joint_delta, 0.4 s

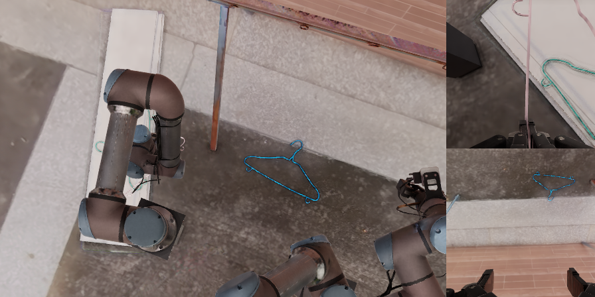R joints 45 -126 111 -94 -71 -41, 373 -365 1038, 46 1 -89, 0 100 1, 88. L joints 102 1 119 -193 -97 37, 223 457 167, -25 -18 -95, 36 89 -26, 4. Camera 54 78 2508, 15 6 -99, 37 -93 0

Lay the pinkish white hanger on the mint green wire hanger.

L573574374399550209496
